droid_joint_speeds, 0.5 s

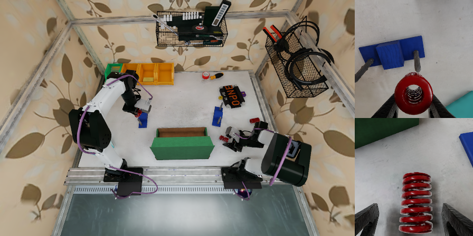R joints -25 77 20 -31 -46 -88, 187 -258 25, 32 64 -70, 90 -44 0, 59. L joints -11 101 87 -78 1 89, 309 246 156, -3 1 -100, -99 17 3, 28. Camera -114 -4 840, 49 3 -87, 0 -100 -4

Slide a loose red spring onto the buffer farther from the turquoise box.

[0.00, -0.01, 0.00, -0.01, 0.00, 0.00, 0.35, 0.02, 0.00, -0.09, 0.08, -0.01, 0.06, 1.00]
